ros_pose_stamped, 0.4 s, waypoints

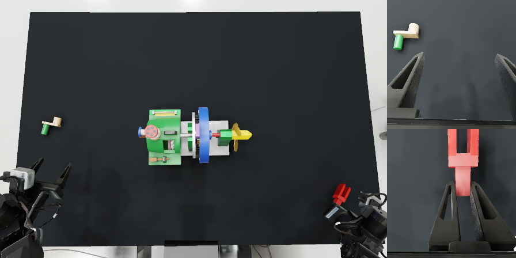R 199 -428 58, 38 -21 -90, -57 -82 -6, 14. L 323 384 153, 82 -15 -56, -19 -98 0, 72. Camera 325 3 853, 14 0 -99, 0 -100 0
right_pose: {position: {x: 0.1986, y: -0.4278, z: 0.0583}, orientation: {x: 0.928, y: -0.300, z: 0.218, w: 0.041}}
right_gripper: {position: 0.0138}
left_pose: {position: {x: 0.3228, y: 0.3845, z: 0.1531}, orientation: {x: 0.878, y: -0.084, z: 0.469, w: 0.042}}
left_gripper: {position: 0.0720}

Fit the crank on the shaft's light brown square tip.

right_pose: {position: {x: 0.2363, y: -0.3340, z: 0.1323}, orientation: {x: 0.900, y: -0.425, z: 0.059, w: -0.077}}
right_gripper: {position: 0.0000}
left_pose: {position: {x: 0.3895, y: 0.4846, z: 0.0509}, orientation: {x: 0.855, y: -0.095, z: 0.507, w: 0.056}}
left_gripper: {position: 0.0716}
